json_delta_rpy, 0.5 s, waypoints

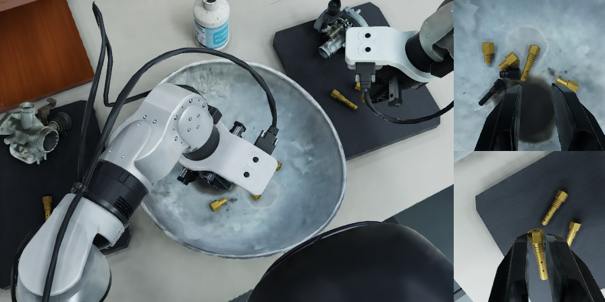R 308 -248 85, 15 31 -94, 88 -47 -2, 13. L 273 -28 65, -21 -31 -93, -58 80 -14, 23. Camera 83 60 690, 34 -14 -93, -38 -93 0

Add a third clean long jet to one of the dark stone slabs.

{"right": {"position": {"x": -4.9, "y": -6.2, "z": -16.8}, "rotation": {"roll": -0.3, "pitch": 0.4, "yaw": -4.6}, "grip": 0.00}, "left": {"position": {"x": -10.4, "y": -12.6, "z": -8.3}, "rotation": {"roll": 1.1, "pitch": 0.2, "yaw": -5.4}}}
